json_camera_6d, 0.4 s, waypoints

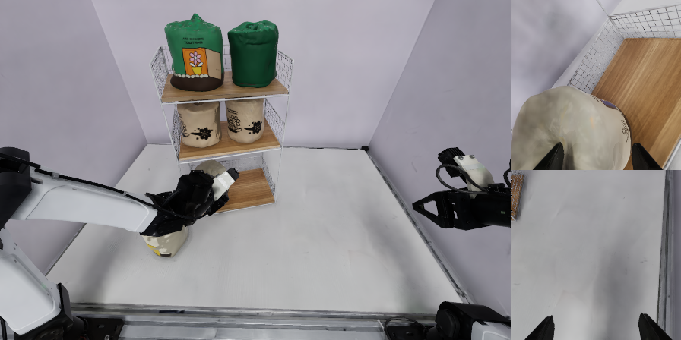R 384 74 442, -15 9 98, 98 -12 16, 66. L -119 50 646, 22 -28 93, 63 77 8, 55. Camera 590, 2 -76 -66
{"right": {"position": [0.384, 0.074, 0.442], "rotation": [-0.131, -0.989, 0.074, 0.979, -0.117, 0.164], "gripper": 0.066}, "left": {"position": [-0.119, 0.050, 0.646], "rotation": [0.740, -0.576, -0.347, 0.634, 0.770, 0.076], "gripper": 0.055}}

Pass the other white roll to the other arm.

{"right": {"position": [0.384, 0.074, 0.442], "rotation": [-0.131, -0.989, 0.074, 0.979, -0.117, 0.165], "gripper": 0.066}, "left": {"position": [-0.115, 0.050, 0.635], "rotation": [0.730, -0.571, -0.375, 0.633, 0.772, 0.055], "gripper": 0.055}}
